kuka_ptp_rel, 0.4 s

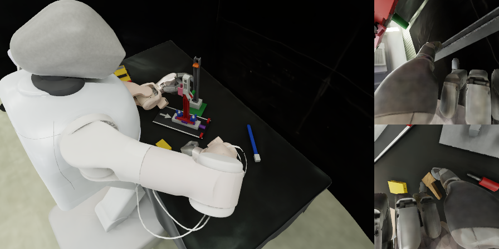R joints 103 -55 -56 97 129 -54 -27, 322 -172 36, 44 55 -71, 76 -65 -3, 23, tips -44 -81 198, -42 -112 197, -22 -78 97, -3 -80 91, 16 -85 80. L joints 21 -28 45 83 -70 -38 18, 508 80 141, 57 -82 0, 82 57 -3, 40, tips -46 73 197, -45 122 197, -25 78 97, -3 80 93, 15 86 83. Camera -18 -594 950, 36 49 -79, 80 -61 -1

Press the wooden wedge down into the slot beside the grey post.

R: PTP_REL {A1 -0.21, A2 0.11, A3 1.00, A4 0.12, A5 -3.67, A6 -0.05, A7 0.17}
R: GRIP(7.4)
L: GRIP(41.5)
